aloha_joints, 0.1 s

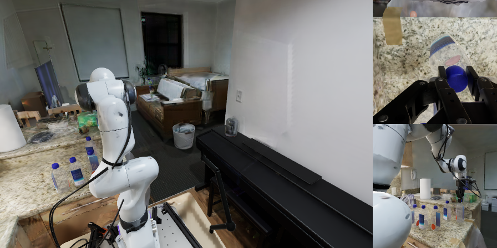R joints 0 15 0 -102 0 117 -89, 626 5 210, -1 0 -100, -100 0 1, 31. Camera -576 45 757, 80 -43 -41, -47 -88 0
[0.004, 0.262, 0.000, -1.780, 0.007, 2.034, -1.547, 0.36]

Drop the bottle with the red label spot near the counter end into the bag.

[-0.106, 0.389, -0.029, -1.602, 0.017, 1.983, -1.693, 0.00]
